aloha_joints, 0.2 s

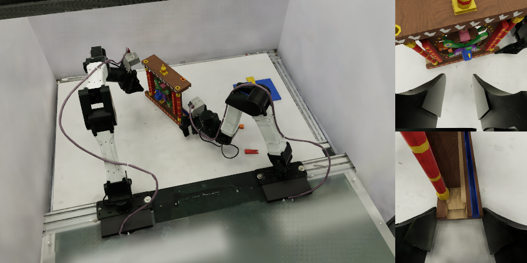R joints 48 119 36 65 21 8, 343 -7 21, 86 42 -28, 44 -90 -3, 73. L joints 0 113 100 -52 60 62, 439 176 200, 21 -86 -46, -97 -24 0, 46. Camera -595 162 1148, 61 -14 -78, -22 -98 0
[-0.006, 1.979, 1.750, -0.910, 1.043, 1.077, 0.54, 0.844, 2.078, 0.631, 1.141, 0.360, 0.147, 0.86]

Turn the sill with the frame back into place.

[-0.006, 1.979, 1.750, -0.910, 1.043, 1.077, 0.54, 0.913, 2.121, 0.705, 1.109, 0.532, 0.155, 0.37]
